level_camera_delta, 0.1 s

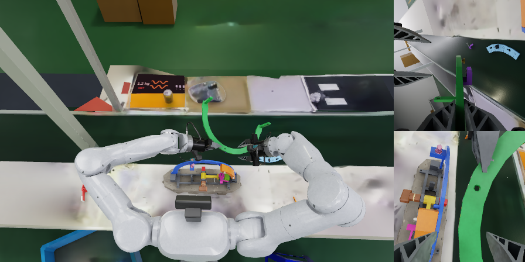R 177 966 489, -66 71 26, 2 -32 95, 44. L 84 966 525, 90 42 14, -44 86 25, 7. Camera 1317, -2 85 53, 100 2 0

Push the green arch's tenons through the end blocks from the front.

R497498500531467489501 L500500500500500500493
